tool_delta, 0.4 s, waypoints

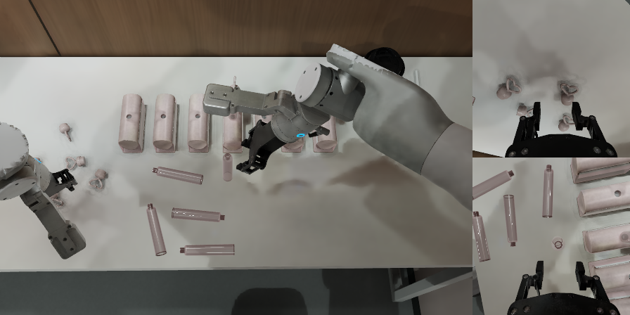R 31 750 355, -43 90 6, 18 2 98, 43. L -330 808 299, -8 98 20, -84 4 -54, 42. Camera 872, 1 91 42, 100 -2 0

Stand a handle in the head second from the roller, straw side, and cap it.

R515498497499496498501 L494519505496496507501
